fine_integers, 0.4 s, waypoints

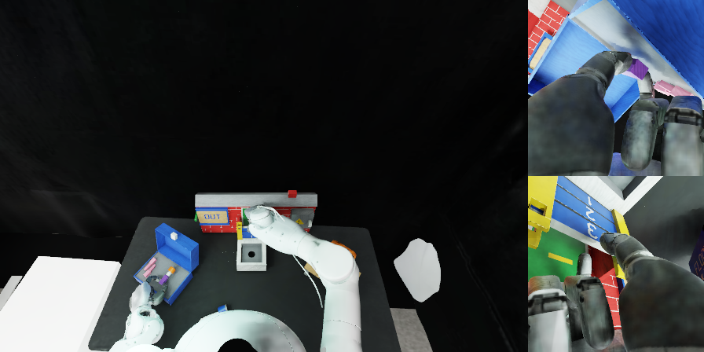R 599 10 166, 5 3 -100, -100 3 -5, 20, tips -50 -77 197, -47 -104 196, -26 -72 102, -8 -80 92, 10 -88 83. L 374 366 63, 67 -29 -68, 43 90 4, 15, tips -42 85 190, -42 109 190, -23 77 100, -6 82 91, 13 89 80. Camera -47 -36 1183, 68 -1 -73, 2 -100 3
59930,974,16574,-21437,22111,-189,1991,-4999,-7688,19725,-4685,-10430,19603,-2609,-7192,10235,-816,-7984,9171,973,-8756,8304,37432,36628,6296,5361,22615,-1811,1528,-4152,8516,18975,-4205,10911,19021,-2298,7713,9994,-566,8238,9058,1333,8878,7999

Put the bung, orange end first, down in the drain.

60277,-2095,25332,-22497,19615,377,2181,-4961,-7760,19695,-4660,-10367,19576,-2610,-7192,10234,-817,-7984,9171,973,-8756,8304,35215,31221,11180,9075,21662,-1220,0,-4152,8515,18975,-4204,10910,19021,-2298,7713,9994,-570,8244,9049,1333,8878,7999
